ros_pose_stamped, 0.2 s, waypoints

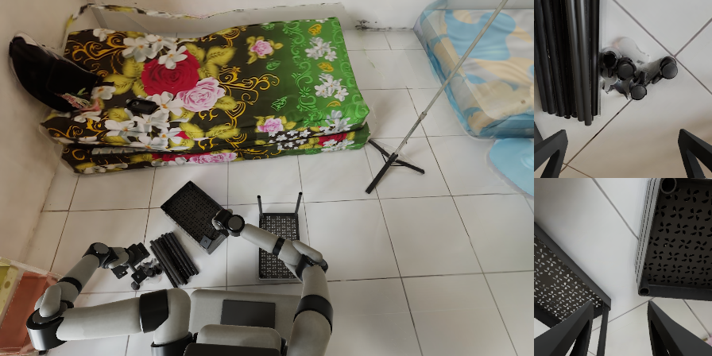R 419 126 240, 5 -2 -100, 51 86 1, 43. L 267 468 199, 1 0 -100, -73 68 -1, 89. Camera 43 -50 1379, 49 1 -87, 6 -100 2
right_pose: {position: {x: 0.4193, y: 0.1255, z: 0.2405}, orientation: {x: 0.267, y: 0.963, z: -0.002, w: 0.027}}
right_gripper: {position: 0.0435}
left_pose: {position: {x: 0.2669, y: 0.4675, z: 0.1991}, orientation: {x: -0.397, y: 0.918, z: -0.002, w: 0.004}}
left_gripper: {position: 0.0894}

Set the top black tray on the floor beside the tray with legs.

right_pose: {position: {x: 0.4257, y: 0.1559, z: 0.2077}, orientation: {x: 0.297, y: 0.955, z: -0.001, w: 0.008}}
right_gripper: {position: 0.0427}
left_pose: {position: {x: 0.2594, y: 0.4849, z: 0.1798}, orientation: {x: -0.422, y: 0.907, z: 0.000, w: 0.000}}
